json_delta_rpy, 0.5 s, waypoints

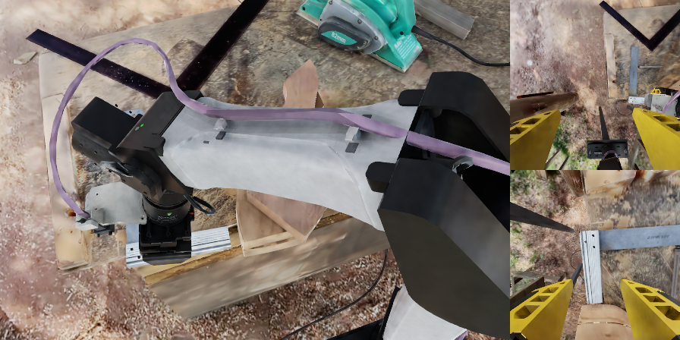R 249 31 77, 6 20 -98, 98 -18 2, 64. L 277 273 308, 48 0 -88, -2 -100 -1, 94. Camera 29 -23 595, 45 -17 -87, -32 -95 1

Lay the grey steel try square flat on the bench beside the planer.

{"right": {"position": {"x": -4.3, "y": 8.5, "z": -20.6}, "rotation": {"roll": -0.1, "pitch": 1.2, "yaw": 2.6}, "grip": 0.67}}
